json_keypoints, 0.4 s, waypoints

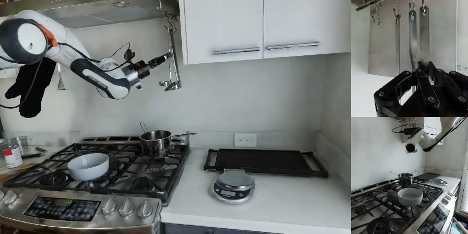R 837 88 572, 76 -53 38, -58 -82 2, 17. Camera 5 -628 545, 74 63 -23, 63 -77 -8
{"arm": {"points": [745.9, 151.4, 526.7, 847.9, 103.3, 571.8, 826.4, 72.8, 572.6]}}

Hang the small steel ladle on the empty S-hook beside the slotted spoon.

{"arm": {"points": [743.8, 152.4, 527.8, 848.0, 108.9, 576.3, 816.8, 66.2, 576.2]}}
